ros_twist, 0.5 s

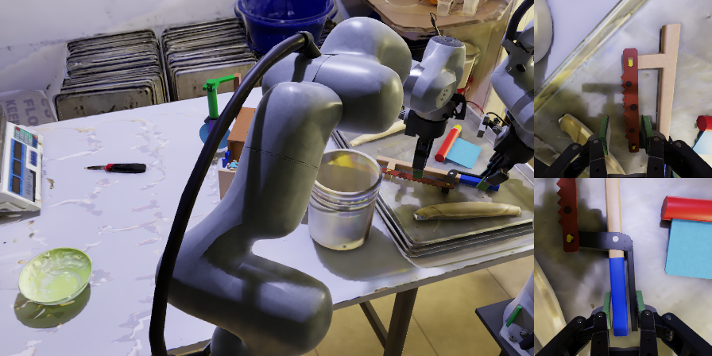R 398 -427 48, 26 32 -91, 77 -64 -1, 32. L 442 -259 96, 0 1 -100, 77 -64 -1, 44. Camera -482 407 966, 74 -22 -64, -29 -96 -1

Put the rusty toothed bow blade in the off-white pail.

right_twist: {linear: {x: 0.000, y: 0.000, z: 0.000}, angular: {x: 0.00, y: 0.00, z: 0.00}}
right_gripper: {position: 0.000}
left_twist: {linear: {x: 0.013, y: -0.006, z: -0.028}, angular: {x: 0.02, y: 0.02, z: 0.03}}
left_gripper: {position: 0.044}
